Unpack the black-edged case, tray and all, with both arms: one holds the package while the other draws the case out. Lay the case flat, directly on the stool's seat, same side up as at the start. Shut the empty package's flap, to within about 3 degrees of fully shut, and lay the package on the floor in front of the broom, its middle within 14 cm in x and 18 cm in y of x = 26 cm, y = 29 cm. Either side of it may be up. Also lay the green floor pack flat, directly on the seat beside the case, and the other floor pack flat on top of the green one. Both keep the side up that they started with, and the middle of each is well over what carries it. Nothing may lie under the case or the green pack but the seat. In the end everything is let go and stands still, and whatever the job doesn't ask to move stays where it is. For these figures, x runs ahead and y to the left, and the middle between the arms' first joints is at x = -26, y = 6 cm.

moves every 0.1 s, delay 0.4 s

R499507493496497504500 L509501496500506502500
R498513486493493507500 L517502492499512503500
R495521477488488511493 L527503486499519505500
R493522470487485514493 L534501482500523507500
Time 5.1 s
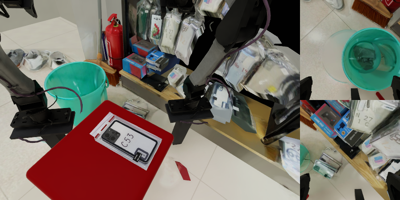C548 R532562433490587548598502517090 L385563406495589546599498516090

R487521464487483516493 L537500477501526508500
R482522459486481517500 L537501476500526508500
R478523458485481518495 L534504475499526508500
R477523457484482518500 L533505475498526507500
R483515466488486514500 L522505479498518506500
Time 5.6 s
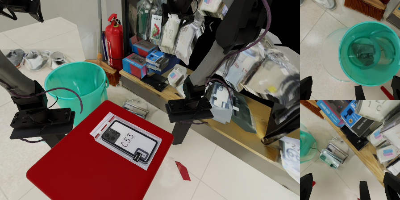C548 R531570428479591535596514524082 L392565404499589546600502499090

R483512466489487514500 L521504479498518506500
R482513463488486514500 L523505478498519506500
R485512467489488512500 L519505480498517505500
R483513465488487513493 L519505477498518505500
R481514462487487514493 L521505476498519506500
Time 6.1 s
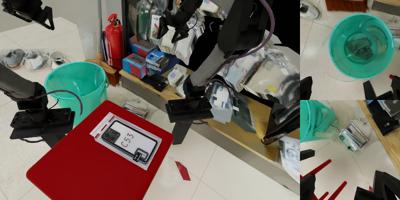C548 R525580416458590512586536536077 L405566398506589545594510469090

R484512466489489512500 L519505478498517505500
R482510465489488514500 L518505477498517505500
R480510464489486516500 L518506477498518505500
R483508468490488514500 L516506479498516505500
R482509466489487515493 L517506477498518505500
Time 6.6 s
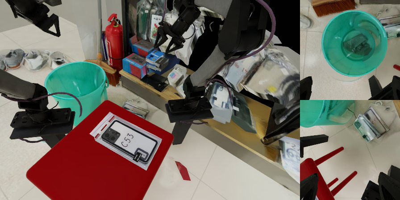C548 R520588406447584492576552538071 L414568393511590543583515447090

R480510464488487516493 L517507476498519506500
R484509468488489513500 L513506479499516505500
R483510467487489514500 L513506478499517505500
R482510466486488516500 L514506476499518505500
R485509469487490513500 L512505479499516505500
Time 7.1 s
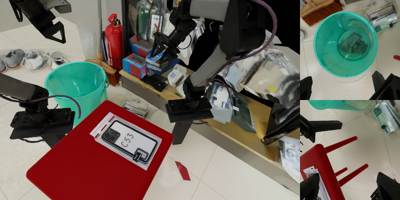C548 R515594395439575475563566541066 L423570388516591539569518430090

R485509468486489514494 L512506478498517505500
R484508466485489517494 L513507477499518506496
R487506470487491514500 L510507479498516505500
R488506468486490515500 L511507478499517506500
R486505467486490517500 L511507477499518506500
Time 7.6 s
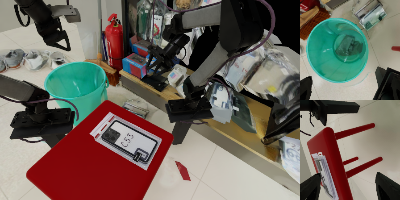C548 R510601383435562455549579538063 L431572382521592535549521415090

R489504471487492514500 L509506479499515505500
R490505468485491515500 L509507479499516506500
R488504468485491517500 L510508478499518507500
R491502472486492514500 L508508480499516506500
R495496484491497510500 L508509480498516507500
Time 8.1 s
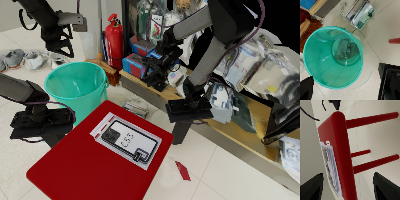C548 R506608372436545437533589530058 L438574375524593529526523406086

R495490496495501508500 L511510479499518507500
R498490497495502505500 L516511474499523508500
R500491497495502504500 L517513473499525509500
R501492496495502503500 L517512474500524509500
R501494496495501501500 L518511474500525508500
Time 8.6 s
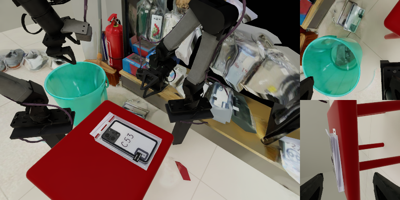C548 R503612362440530426520595523058 L444575368527593524505524403086

R502496496496501500500 L519511474501525507500
R501497498 L520510474501525506500
R502498498 L521509473502525505500
R502499498 L522509473502525505500
R502500498 L523508472502525505500
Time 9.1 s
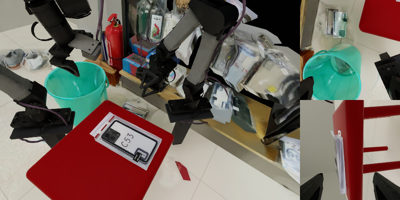C548 R502610362438525426515597521058 L453580357523596514470521407086

L523507472502525505500
L524506471502526504495
L526503470501526502495
L526502469501526501500
L526502468501527502500
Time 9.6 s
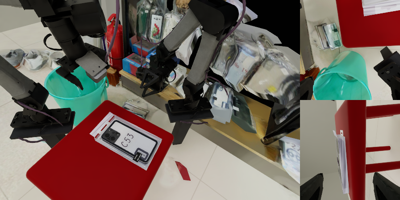C548 R503609362437524426515597518058 L462585346518598508439517422086

L525503467501527502500
L525503467501527503500
L524504466500527503500
L523505465500528503500
L521506464499528504500
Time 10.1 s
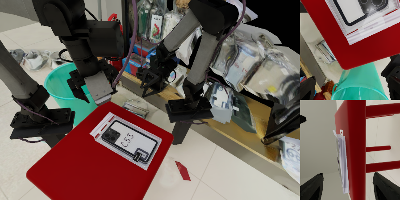C548 R503609361438524426516597518058 L471590334513599505416513447082

L520507463499528504500
L520507461499528504500
L519508461498529505500
L518509461498529505500
L517509462498529506500
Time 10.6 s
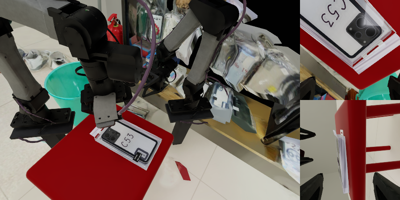C548 R503609361437524426515597518058 L481594321509600504403510478082

L508505472498521505500
L506505474498520505500
L503504477499518505500
L504505476499518505500
L499505481499514506500
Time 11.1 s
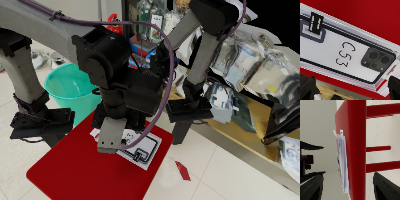C548 R503609361437524426515597518058 L490599308506600503401505511082

L496504485499512506500
L496503486499511506500
L496503486499511506500
L495503486499510507500
L494503488499510507500
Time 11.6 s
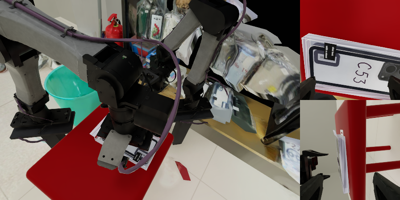C548 R503609361437524426515597518058 L495602301505600502405504530082

L493503489500509507500
L491503489500509508500
L490502490500508508500
L489501493500506508500
L487501496500504507500
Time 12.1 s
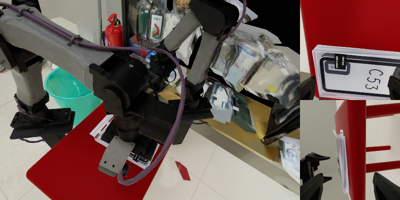C548 R503609361438524426516597518058 L498604297505600502408504539082

L487500497500503507500
L487500497500502507500
L487500498500502507500
L488500498500502506500
L491501499500501505500
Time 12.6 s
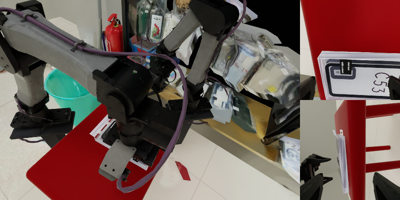C548 R503609361438524426516597518058 L499604295505600502410503544082

L494501500500501503500
L497500500
hold
hold
hold
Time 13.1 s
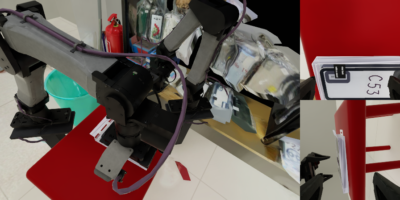C548 R503609361438524426516597518058 L496604294500600502411499546082

hold
R494503494 L496509491
R489506488 L492518482
R483508484 L492529483
R477507488 L496536489
R471505492500502502500 L506530500499496498500
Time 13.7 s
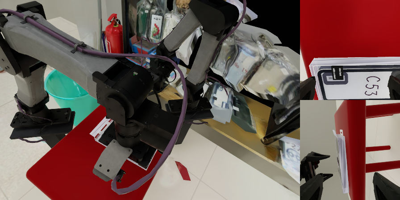C548 R503610361438524426516597518058 L495604294498600502411498546082

R468503494500503503500 L512522506498495497500
R472498500501503505500 L519513508498488496500
R477495506502504506500 L522510511499481497500
R482493509502504505500 L524509512499475498500
R488496506502502504500 L526505511499472498500
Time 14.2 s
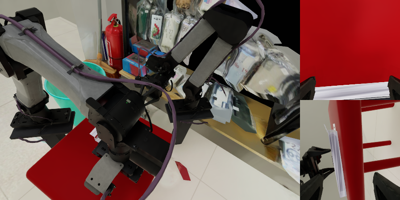C548 R501615352441526423520596517058 L491613290496600503413495549082

R492498504502501503500 L526501511499470497500
R494499503502500503500 L524500513499469497500
R495499502502500503500 L520501515500469499500
R496499501502500503500 L518502517500469500500
R497498501502500503500 L517502519501469500500
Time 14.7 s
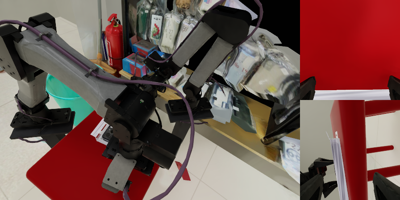C548 R496614352438525425519597516058 L497616293497600502405496531082

L514501521501469500500
L513501522501468500500
L512501523501468501500
L512502523501468501500
L511502524501469501500
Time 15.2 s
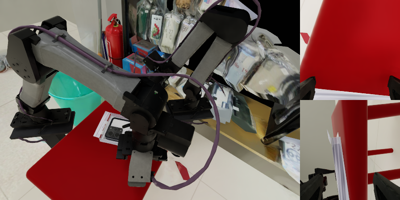C548 R495614352437524426517597518058 L504616297499600501400499498082

L508502524501469500500
L507502525501469500500
L506502525501469500500
L505502526501469500500
L503502526501469500500
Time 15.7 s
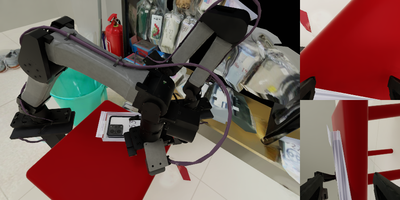C548 R495614353437524426516597518058 L509616304498600501407499464082

L501502526501469500500
L499502526501469500500
L497501526501469500500
L490499525501476498500
L480499526500483499500
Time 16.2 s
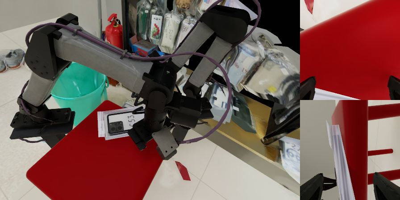C548 R495614353437524426516597518058 L511616312498600500424499435082

L476498524500490499500
L480497520501493498500
L486497515500495496500
L492497511500496496500
L493497511500497496500
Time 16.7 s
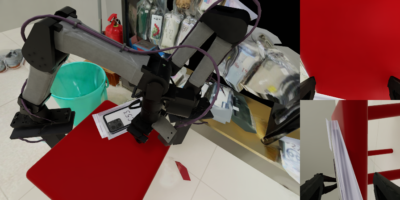C548 R495614352437524426516597518058 L506617320496600500443498418082

L494497511500497496500
L492497512501497497500
L492497512501497497500
L492497512501498497500
L492497513501498497500
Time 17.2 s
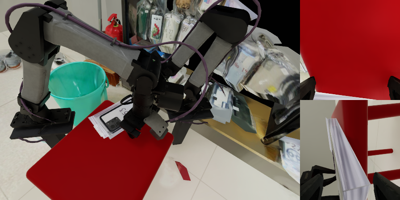C548 R495614352437524426516597518058 L501617323495600500445498417082

L493497512501498497500
L496496510501498497500
L498496508501499497500
L499496507501499497500
L499496507501499497500
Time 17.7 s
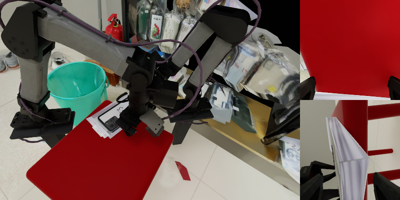C548 R495614352437524426516597518058 L498617325495600500446497416082

L499496507501498497500
L500496507501498497500
L502496505501499497500
L504497503501499496500
L504497501501500497500
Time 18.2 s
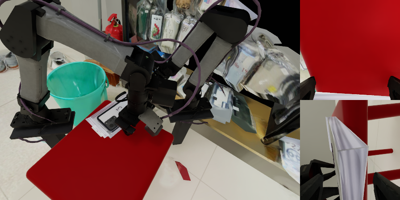C548 R495614352437524426516597518058 L497617326495600500446497416082

L503498501
L503499501
L503499500
L502499500
hold
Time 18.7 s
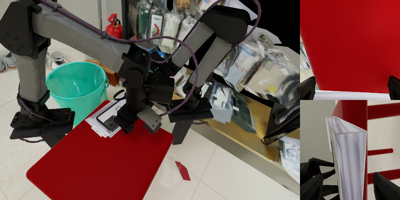C548 R495614352437524426517597518058 L496616327497600500447498415082

hold
R498497498500498500494 L507486495
R497494495500497500494 L514474490
R495490493500496500500 L519463486
R493489496501497501500 L509477488500499504500
R492480500501499502494 L489491486502506505500
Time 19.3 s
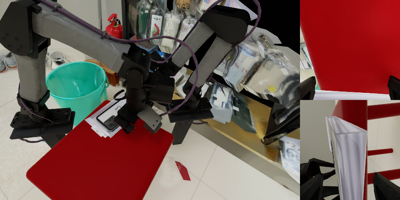C548 R495614352438524426517597518057 L497616327498600500447499415082

R491473502501500501494 L474498486504513505500
R491469500500500501488 L470492484506519500494
R492469499499500500488 L470480485505522494494
R493477498498500498488 L474473487505524489494
R493483498498500498488 L478475488504524487500
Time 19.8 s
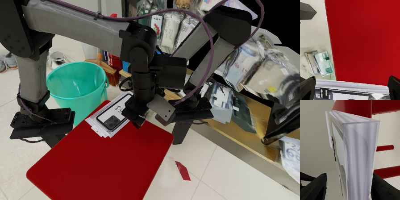C548 R495612350440525424517597519049 L505602323508600499445504417082

R493486499498500498488 L481480488505524487495
R493487500499500499488 L482484488505525487500
R495480497504496503488 L483485488505525486500
R498475493508492506488 L483485488505525486500
R501470488512487509494 L484485488505524485495
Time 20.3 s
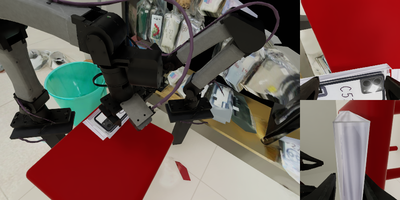C548 R494605349440525424516597519026 L493593318517598502426514434073

R505469485514485511494 L485486487505524485495
R508471482515484511494 L486489488505524485495
R511472479515484510504 L487491487505524485500
R511472478515484510500 L489494487505524485500
R511470477515484511500 L490496486505524484500
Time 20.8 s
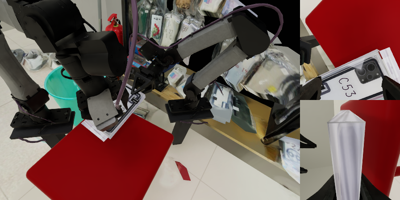C548 R494599347445529421511596527022 L483586314534594498414531460067

R511470477515484511500 L492498485505524484494
R511469476515485511500 L493500485505524483494
R507476484511490508500 L496502483504524483495
R503484493506495506500 L497505482504524482500
R499490500503499503500 L498506480504524482500
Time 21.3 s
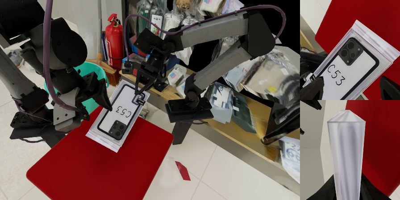C548 R498590338459538417493589545022 L474582311549587491413548488062

R497491500501499503500 L499507479504524481500
R496489500500499504500 L500507478503524481494
R495488500500499505500 L500508477503524481494
R496488500500499504500 L500509476503525480500
R497491499499500503500 L499509474502525480500
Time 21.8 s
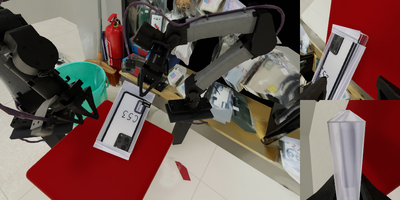C548 R501586333467546418483583553022 L468586308559578480423562515056

R499496499 L498509474501525481500
L499506474501523482500
L500503475500520484500
L500501477499517486500
L501499480498515489500
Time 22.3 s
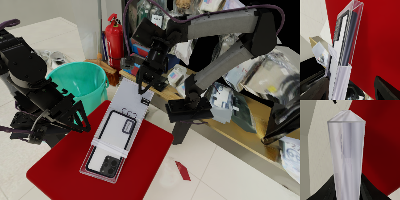C548 R500584333465545418480582554022 L465594304566568469443573539051

L500499482498513490500
L500499483498512491500
L499501485498511492500
L499501484498511492500
R501502500 L499499485497510493500
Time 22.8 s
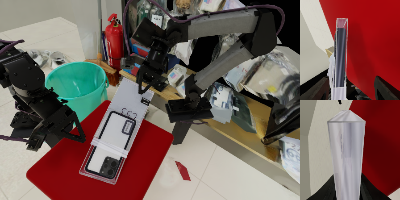C548 R500583333465545418480582554022 L463599300568561459462577551051

R501502500 L500497486497508495500
L500494487496507496500
L500494489496505497500
L500496490496505498500
L500496490496504498500
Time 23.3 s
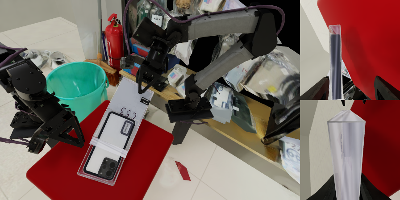C548 R500583333465544418479582553022 L463601299568558455471578556051

L500497492497504498500
L500498494498502499500
L500500496
hold
hold
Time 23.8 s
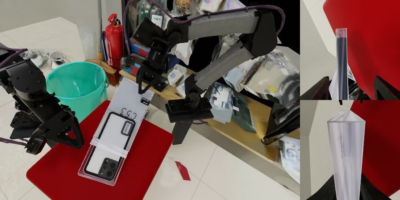C548 R500583333465544417480582553022 L463600297568555451475580555051

L500502501
L500502501
L500502501
L500502501
L500502501
